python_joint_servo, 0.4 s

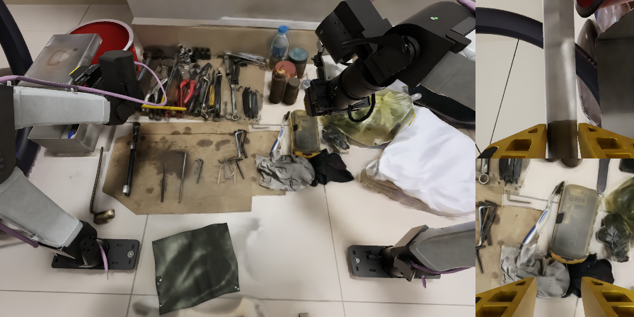R joints 38 90 88 -66 11 24, 299 -168 231, 41 8 -91, 20 -98 0, 31. L joints -12 103 53 25 -77 67, 409 436 191, 40 91 -9, -6 -8 -100, 22. Camera -32 2 617, 46 2 -89, 3 -100 -1
right.servo_j([0.658, 1.571, 1.537, -1.150, 0.191, 0.424])
right.gripper.move(0.031)
left.servo_j([-0.218, 1.806, 0.924, 0.443, -1.349, 1.162])
left.gripper.move(0.022)

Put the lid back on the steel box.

left.servo_j([-0.208, 1.626, 0.677, 0.689, -1.340, 1.241])
left.gripper.move(0.000)
